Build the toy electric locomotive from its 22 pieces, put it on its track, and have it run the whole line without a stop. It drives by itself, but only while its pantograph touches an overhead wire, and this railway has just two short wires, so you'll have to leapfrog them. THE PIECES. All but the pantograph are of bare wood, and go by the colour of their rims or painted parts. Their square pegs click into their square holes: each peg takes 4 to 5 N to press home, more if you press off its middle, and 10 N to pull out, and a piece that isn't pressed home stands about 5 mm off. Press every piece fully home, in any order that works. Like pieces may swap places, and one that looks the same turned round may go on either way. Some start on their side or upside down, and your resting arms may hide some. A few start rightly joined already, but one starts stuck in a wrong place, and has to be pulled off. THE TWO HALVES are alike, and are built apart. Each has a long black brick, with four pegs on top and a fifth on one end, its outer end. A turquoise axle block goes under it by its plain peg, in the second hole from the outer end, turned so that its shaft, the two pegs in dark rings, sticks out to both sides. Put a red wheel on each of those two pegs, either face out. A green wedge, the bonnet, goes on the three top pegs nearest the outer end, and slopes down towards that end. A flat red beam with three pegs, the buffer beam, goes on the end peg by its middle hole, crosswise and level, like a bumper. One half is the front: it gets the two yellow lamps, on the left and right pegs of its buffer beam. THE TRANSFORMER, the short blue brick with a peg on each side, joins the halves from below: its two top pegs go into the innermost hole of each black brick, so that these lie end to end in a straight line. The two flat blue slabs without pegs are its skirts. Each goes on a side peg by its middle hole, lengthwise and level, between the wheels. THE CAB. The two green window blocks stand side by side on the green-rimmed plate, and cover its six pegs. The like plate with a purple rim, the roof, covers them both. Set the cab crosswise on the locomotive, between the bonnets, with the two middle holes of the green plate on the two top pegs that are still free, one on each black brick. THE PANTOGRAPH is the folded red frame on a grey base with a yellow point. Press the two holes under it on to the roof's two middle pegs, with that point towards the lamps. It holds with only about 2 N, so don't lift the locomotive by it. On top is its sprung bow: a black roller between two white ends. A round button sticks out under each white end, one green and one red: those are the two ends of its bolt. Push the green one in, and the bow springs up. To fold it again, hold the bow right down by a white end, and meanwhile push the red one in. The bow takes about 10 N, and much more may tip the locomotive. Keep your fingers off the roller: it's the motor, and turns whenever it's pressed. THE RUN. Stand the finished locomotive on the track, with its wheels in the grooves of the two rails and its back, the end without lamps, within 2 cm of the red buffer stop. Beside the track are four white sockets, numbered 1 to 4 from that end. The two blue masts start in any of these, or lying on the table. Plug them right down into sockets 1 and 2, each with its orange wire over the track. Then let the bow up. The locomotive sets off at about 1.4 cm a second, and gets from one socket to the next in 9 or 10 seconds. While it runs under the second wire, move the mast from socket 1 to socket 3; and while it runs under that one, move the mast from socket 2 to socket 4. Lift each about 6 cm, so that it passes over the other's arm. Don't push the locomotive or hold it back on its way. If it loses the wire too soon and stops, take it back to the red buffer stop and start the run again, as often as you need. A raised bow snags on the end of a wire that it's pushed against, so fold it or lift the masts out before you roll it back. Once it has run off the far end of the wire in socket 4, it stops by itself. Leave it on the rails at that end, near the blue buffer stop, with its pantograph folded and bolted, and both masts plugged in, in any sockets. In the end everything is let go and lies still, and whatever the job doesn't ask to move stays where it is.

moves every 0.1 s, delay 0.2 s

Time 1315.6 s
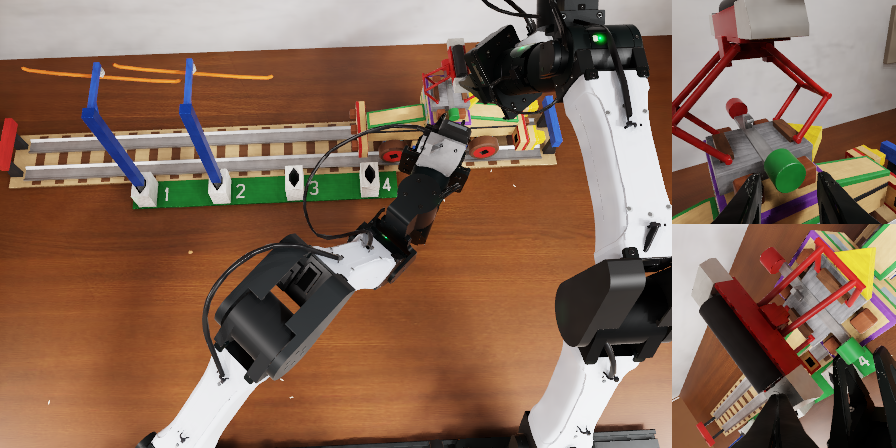C569 R545664371460579547551562440000 L546685368540496591592501460028

R500498500 L498498501
R500498500 L498498501
R500498500 L498498501
R500498500 L498498501
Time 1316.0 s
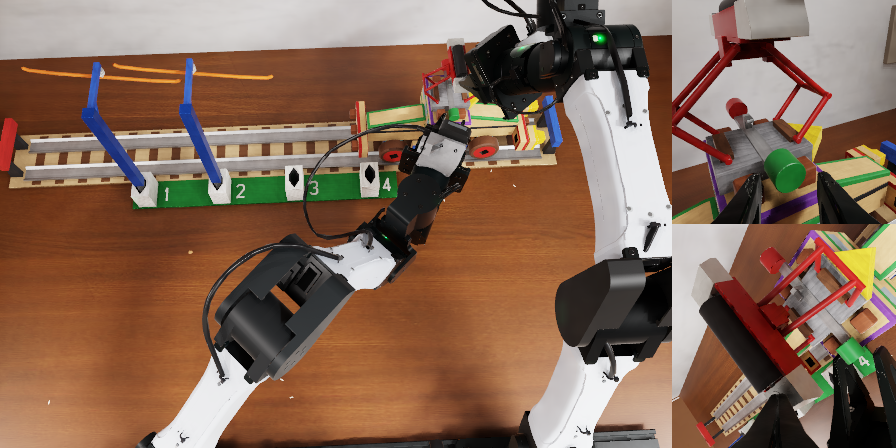C569 R545664371460579547551562440000 L546685368540496591592501460028

R500498500 L499497502501501499500
R500498500 L499497502501503499500
R500498500 L499497502
L499497501
L499498500
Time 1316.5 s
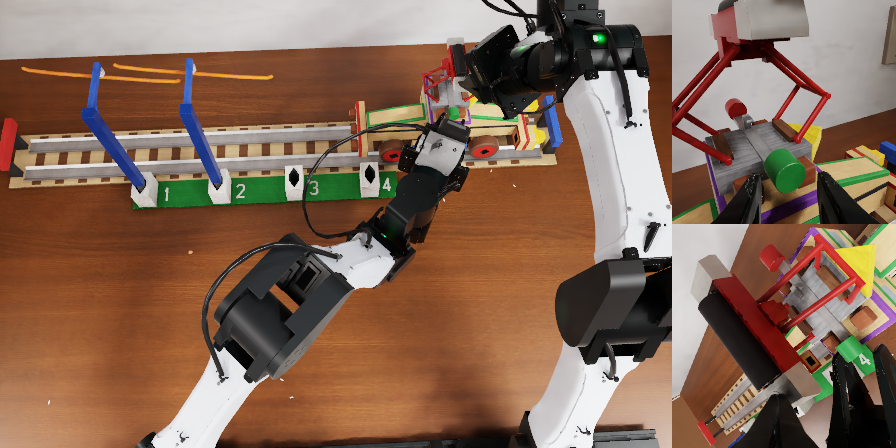C569 R545664371459579547551562440000 L546685369542496591591501458028

L499498500
L499498500
L499498500
L499498500
L499498500
L499498500
L499498500
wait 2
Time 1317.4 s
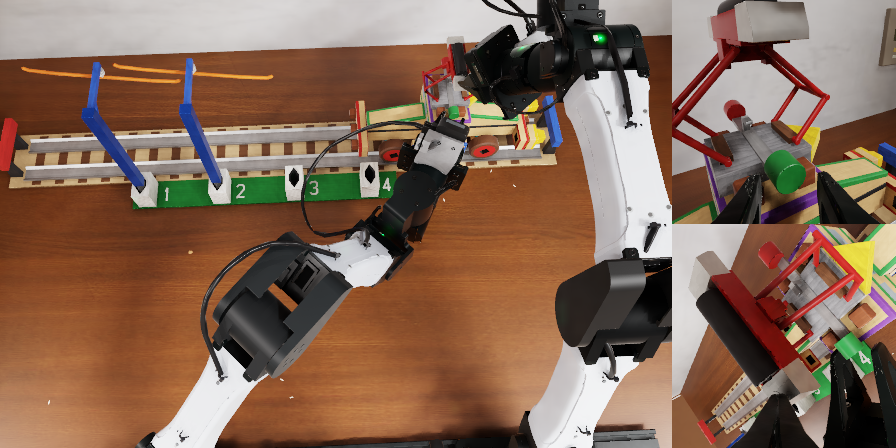C569 R545664371459578546551562440000 L546684369543495590590501457028

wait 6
L498500496
L497500493
L496500491
L496498490
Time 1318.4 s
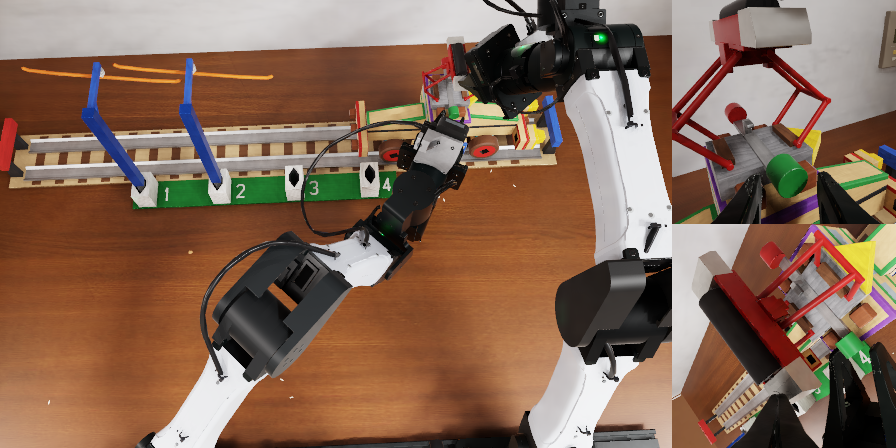C569 R545664371459578547551562441000 L545684369543494590590501457028

L497495491
L499495494
L500495496
L501495496
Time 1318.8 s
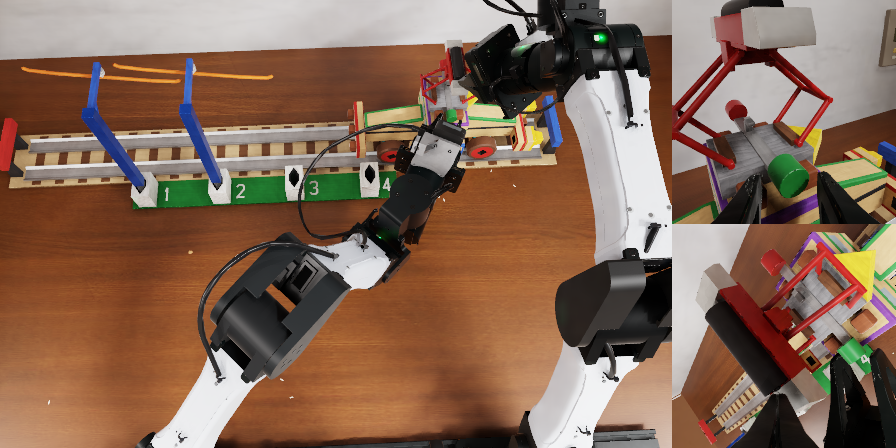C569 R545664371459578547551562441000 L544684368542495590591501458028

L501495496
L501495496
L501495496
L501495496
L501495497
L501495496
L501496496
L502498496
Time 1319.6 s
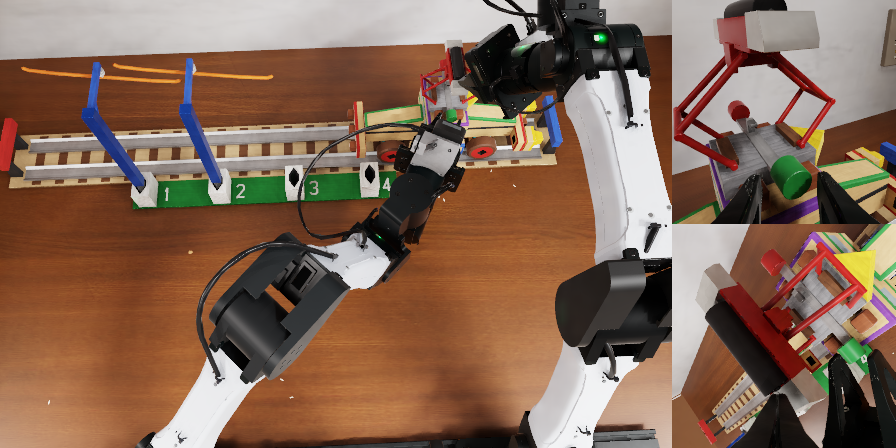C569 R545664371459578547551562441000 L544684368542495591591501458028

L502499496
L502500496
L502500496
L502500496
L502500496
L502500496
L502499497
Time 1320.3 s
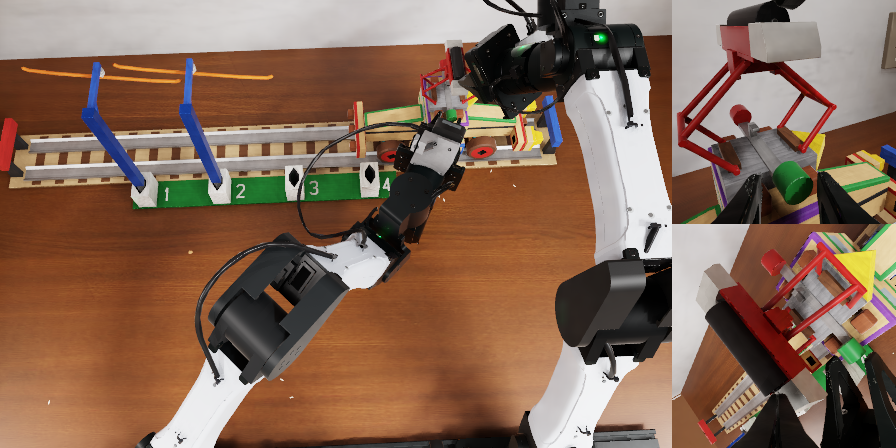C569 R545664371459578547551562441000 L544683368542495591591501458028

L503498497
L503498498
L503499498
L503499498
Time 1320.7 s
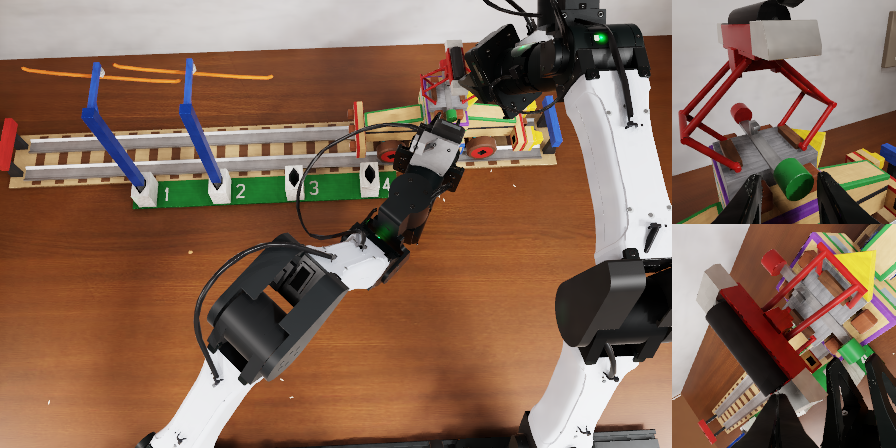C569 R545664371459578547551562441000 L544683368542495591591501458028

L503500498
L503498501
L503497504500500499500
L504499505
L505500506500500499500
L505499506
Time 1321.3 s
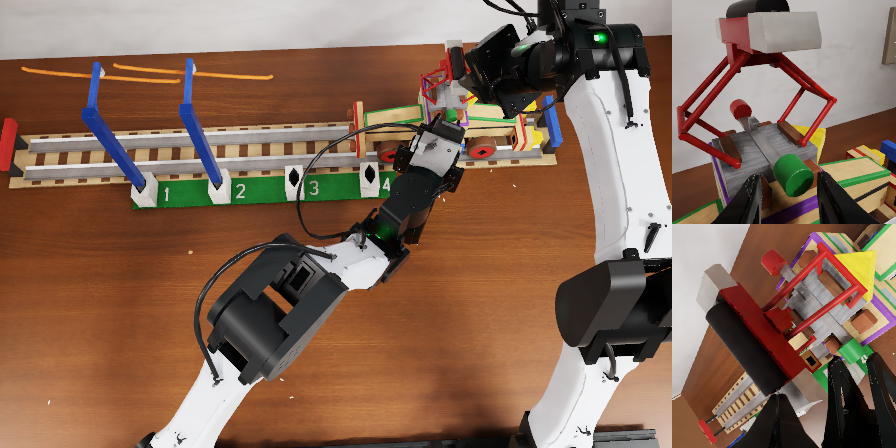C569 R545664371459578547551562441000 L544684368542496591591502458028

L505499507
L505500507
L505501507
L504503506
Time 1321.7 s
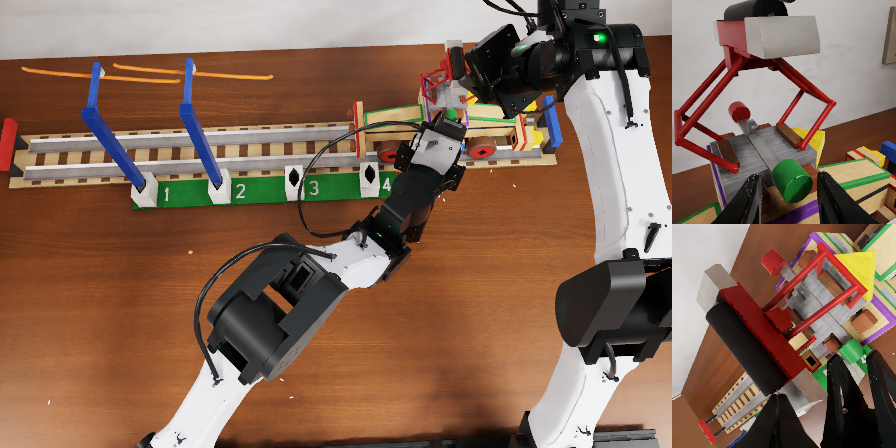C569 R545664371459578547551562441000 L544683368542496591591502458028

L502505504
L501507502
L500507502
L499507501
L500507501
L499508501
L500508501
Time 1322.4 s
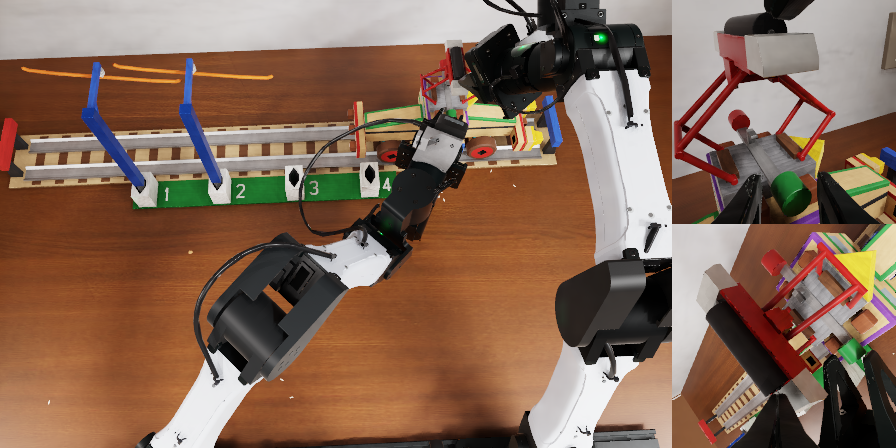C569 R545664371459578547551562441000 L544682369542495591591501458028

L500508501
L499508501
L500508501
L500508501
L499508501
L500508501
L500508501
L500508501
L500508501
L500509501
L500511501498500501500
L500515500497500502500
L500516500497500503500
L500516500497500503500
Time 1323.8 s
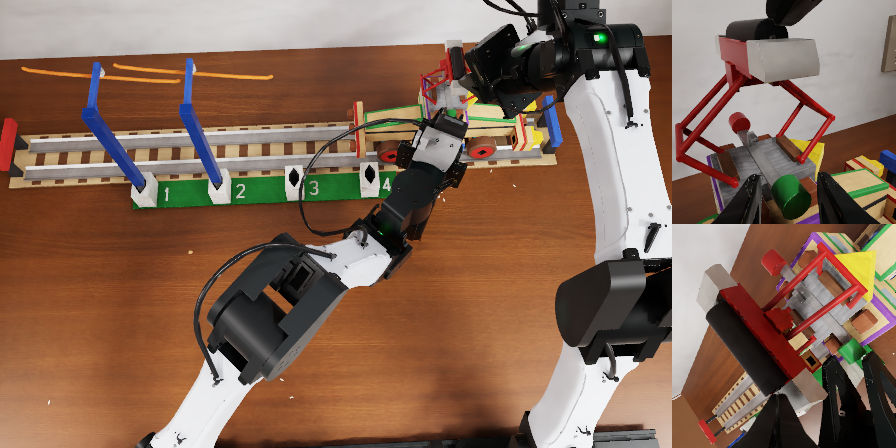C569 R545664371459578547551562441000 L544682369542495591591501458028

L500514500498500502500
L500513500
L500513500
L500511500
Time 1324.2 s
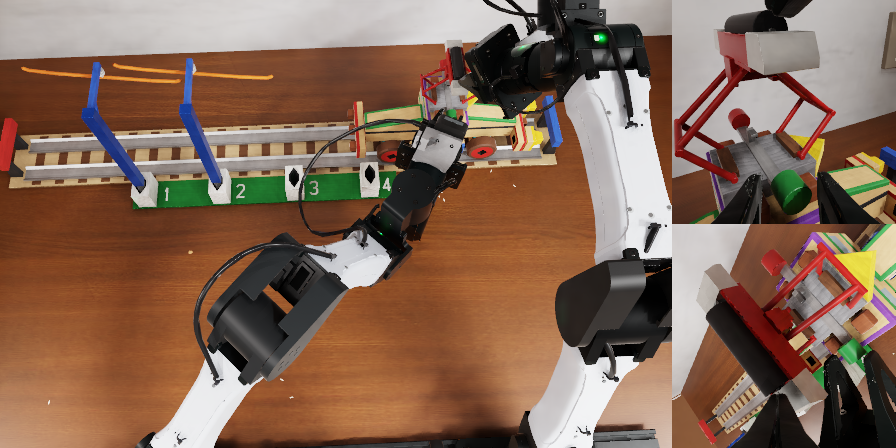C569 R545664371459578547551562441000 L544682369542496591591501458028

L500508500
L500507500
L500507500
L500507500
L500506500
L500506500
L500504500
L500504500
L501504500
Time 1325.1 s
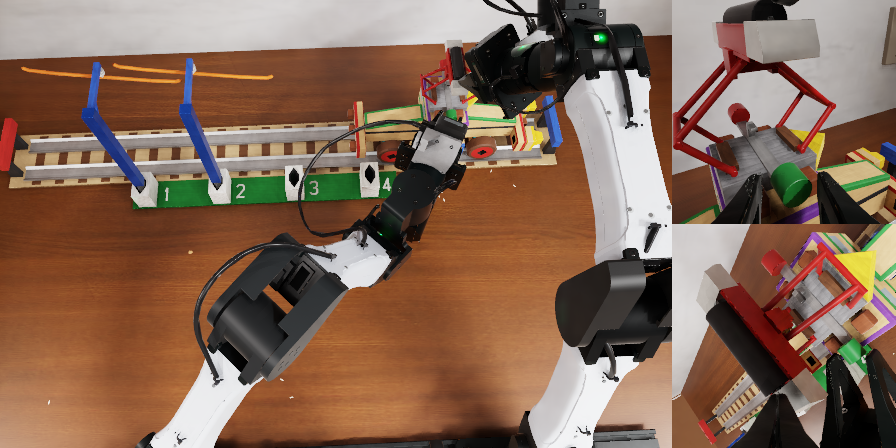C569 R545664371459578547551562441000 L544683368542497591591502458028

L501504500
L501504500
L501504500
L501504500
L501503500
L501503500
L501503500
L500502500
L501502500
L500502500
L500503500
L500502500
L501503500
L500502500
R500500500499500500504 L500502500500500500494
L500502500500500500494
L500502500500500500489
R500505499 L500502500500500500489
R500506498 L500502501500500500490
R500505499 L500502500500500500491
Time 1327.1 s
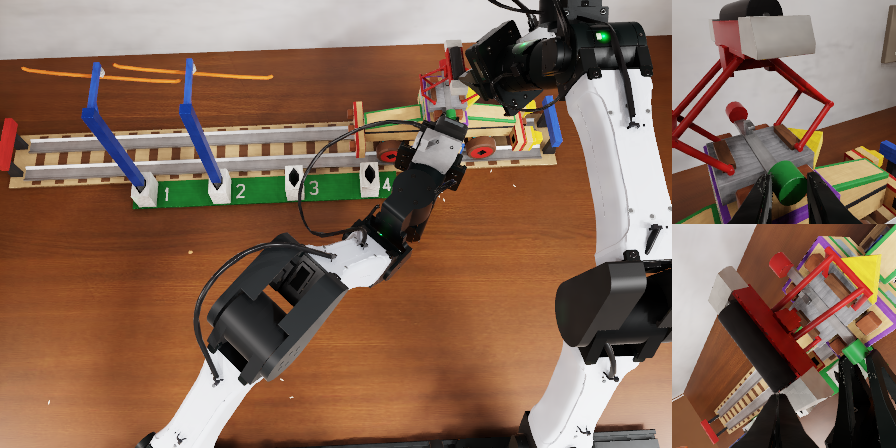C569 R545662371459578548551563441000 L544683368542497591591502458018

R500505499 L500502501500500500494
R500505499 L500503500500500500494
R500505499 L500502501500500500504
R500505499 L500502501
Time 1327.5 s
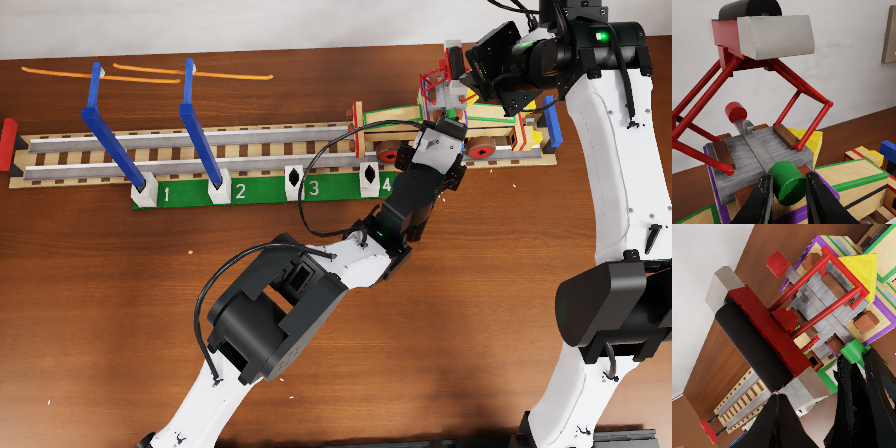C569 R545663371459578547551563441000 L544683368542497591591502458018

R500504499 L500502501
R500504500 L500502501
R499504501 L500502500
R499504501 L500502501
R499506501 L500502500
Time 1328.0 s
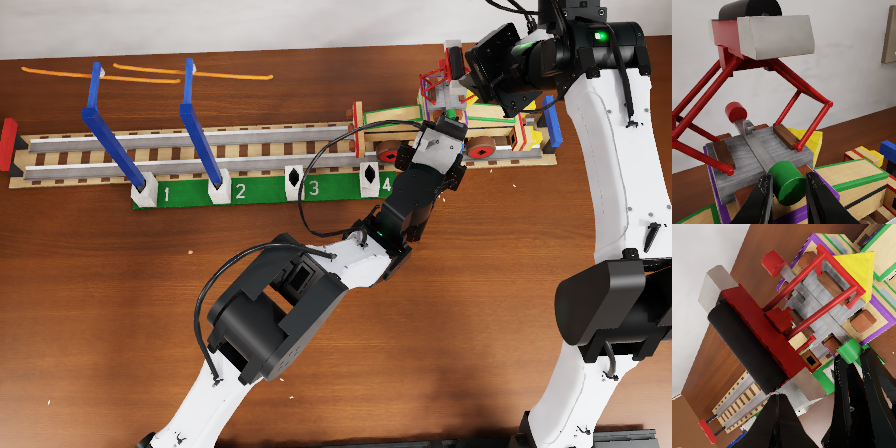C569 R545663371459579546551562440000 L544683368542497591591502458018

R499508501 L500502501
R499511500499500499500 L500502500
R500515498497500499500 L500502500
R500514497497500499500 L500502501
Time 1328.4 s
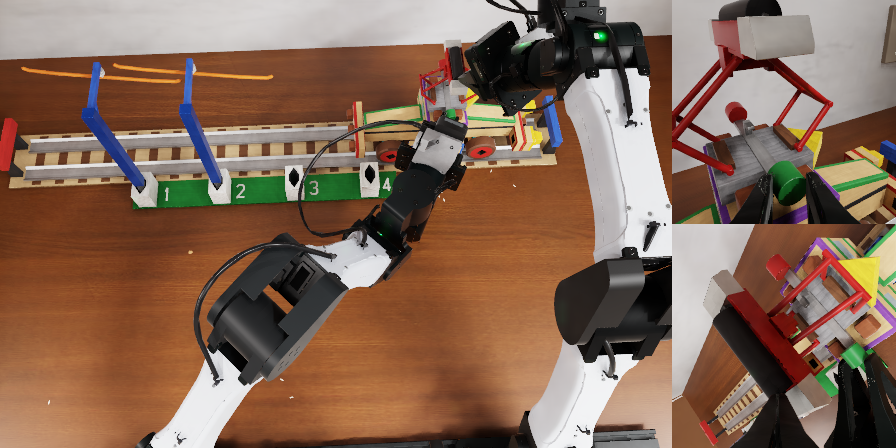C569 R545663372459578547551563441000 L544683368542497591591502458018

R500517497496500498500 L500502501
R501519497495501498500 L500502500
R501520497495501498500 L500503500
R501520497495501498500 L500502501
R501520497495500498500 L500502501
R501520497495500498500 L500502501
R501520497495500498500 L500502500
R501520497495501498500 L500502501
R500520497495501498500 L500502501
R500516497496500499500 L500502501
R500516497496500498500 L500502500
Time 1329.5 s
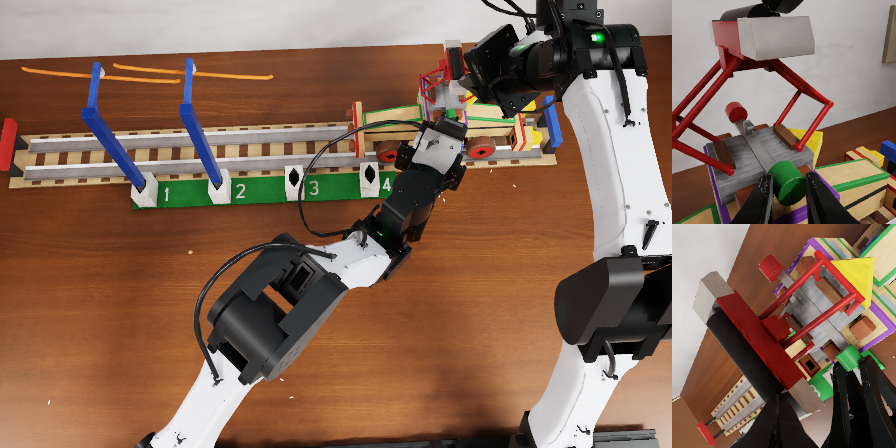C569 R545665371459578547551562441000 L544683368542497591591502458018

R500516497496500498500 L500502500
R500516497496500499500 L500502501
R500516497496500499500 L500502500
R500516497496500499500 L500502501
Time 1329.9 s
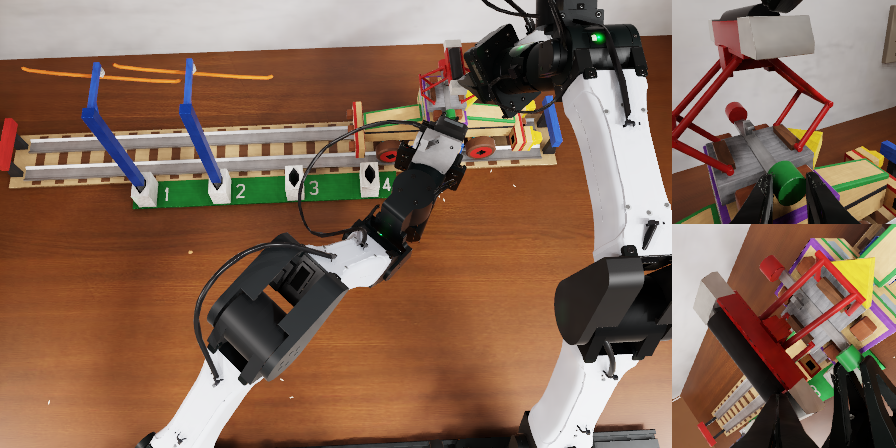C569 R545665371459578547551562441000 L544683368542497591591502458018

R500516497495500499500 L500502501
R500516497495500498500 L500502500
R500516497496500499500 L500502500
R500516497496500499500 L500502501
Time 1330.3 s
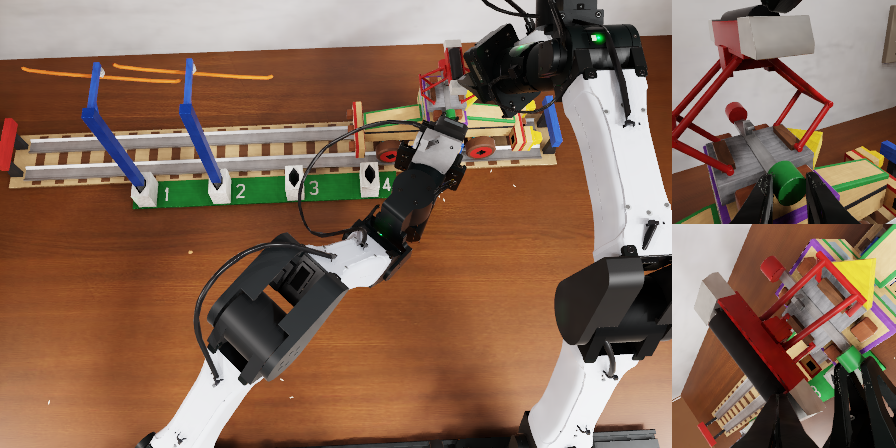C569 R545665372459578547551562441000 L544683368542497591591502458018

R500516497495500498500 L500502501
R500516497495500498500 L500502501
R500515497495500498500 L500502500
R500515497495500498500 L500502501
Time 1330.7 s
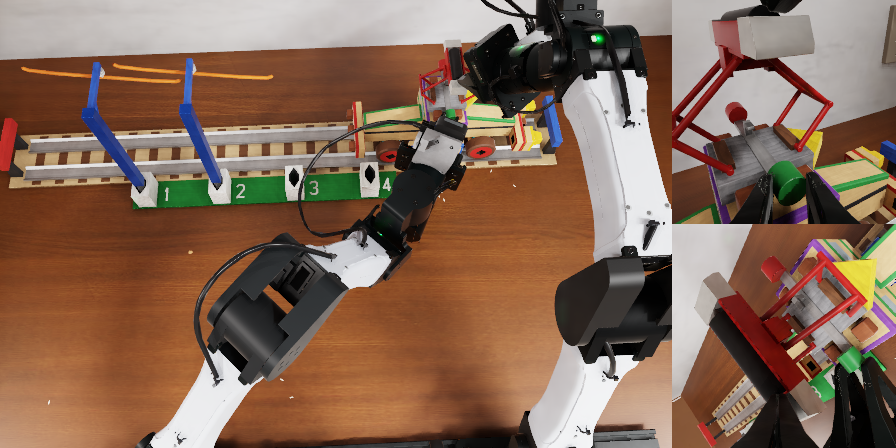C569 R545665372459578547551562441000 L544683368542497591591502458018

R500515497495500498500 L500502501
R500515497495500499500 L500502501
R500515497496500498500 L500502500
R500515497495500498500 L500502500
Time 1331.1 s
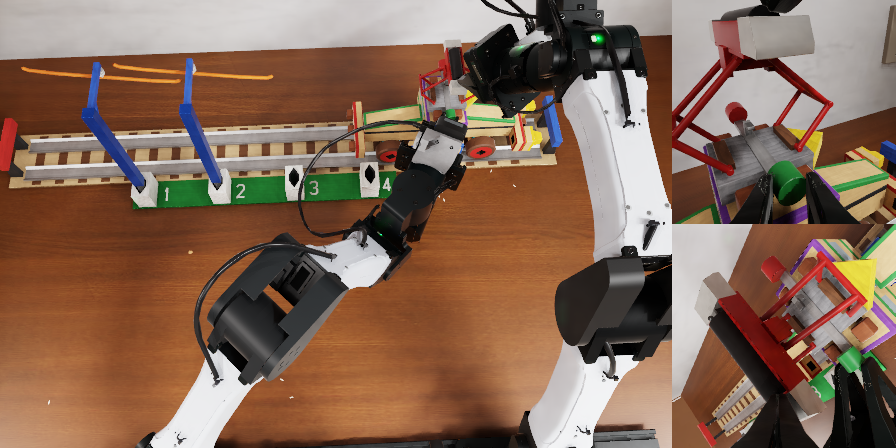C569 R545665372459578547551562441000 L544683368542497591591502458018

R500516497495500498500 L500502500
R500515497495500498500 L500502501
R500516497495500498500 L500502501
R500515497495500499500 L500502501
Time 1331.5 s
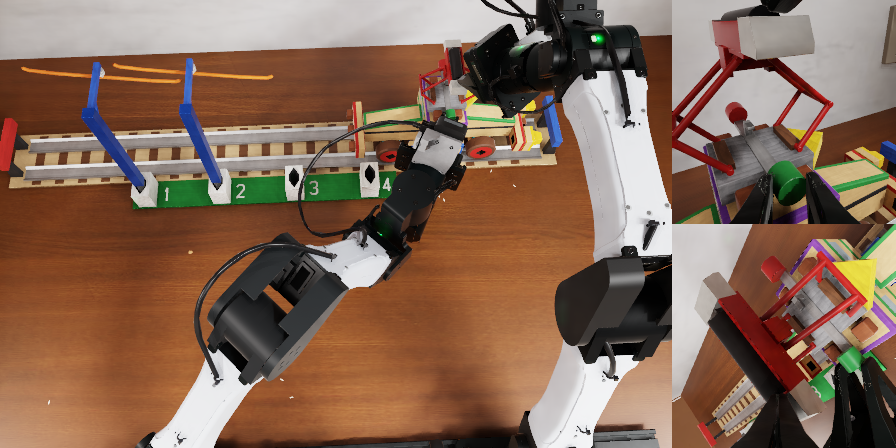C569 R545665372459578547551562441000 L544683368542497591591502458018

R501516497495501498500 L500502500
R500516497495500498500 L500502500
R500516497495500498500 L500502500
R500516497495500498500 L500502500
